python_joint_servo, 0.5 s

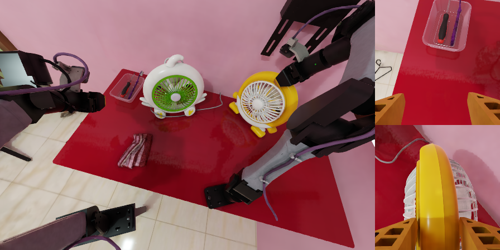R joints -43 113 127 -92 -20 -65, 328 -459 258, 39 11 -91, 39 -92 5, 39. L joints 5 83 61 -27 14 15, 392 226 171, 66 -18 -73, -27 -96 0, 59. Camera 25 -7 568, 46 -19 -87, -20 -97 10
right.servo_j([-0.750, 1.971, 2.222, -1.600, -0.357, -1.126])
right.gripper.move(0.039)
left.servo_j([0.086, 1.440, 1.068, -0.478, 0.240, 0.267])
left.gripper.move(0.059)

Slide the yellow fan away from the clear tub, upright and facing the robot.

right.servo_j([-0.906, 1.564, 1.817, -1.624, -0.414, -1.398])
right.gripper.move(0.000)
left.gripper.move(0.060)
